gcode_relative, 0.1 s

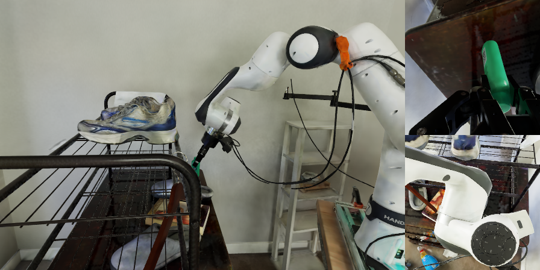R 669 -243 95, 44 6 -90, -17 98 -2, 26. Camera 301 677 512, 34 -90 -27, -93 -36 5

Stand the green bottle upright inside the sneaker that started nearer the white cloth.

G91 G1 X0.1 Y0.2 Z-0.8 A0.1 B-0.1 C-0.1 S0.0
